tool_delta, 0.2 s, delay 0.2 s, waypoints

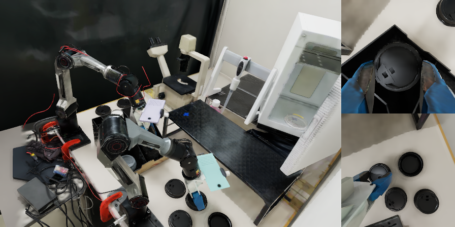R 210 825 549, 40 91 12, 29 0 -96, 71. L 1 755 779, 41 91 -8, -20 1 -98, 77. Camera 847, 7 60 80, 99 -12 0

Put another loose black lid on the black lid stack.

R500499500500500500495 L500500500500500500519
